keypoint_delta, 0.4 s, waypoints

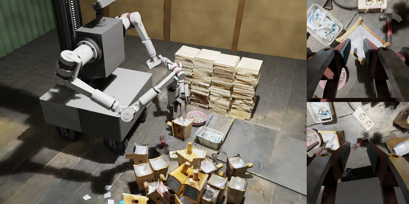R 125 1073 1458, 3 100 10, -64 9 -76, 33. L 210 1203 1639, 10 92 -38, -99 6 -13, 24. Camera 1412, 0 56 83, 100 0 0

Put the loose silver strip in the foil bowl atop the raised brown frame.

R500501505503500502497500495 L521437545495500499504499500
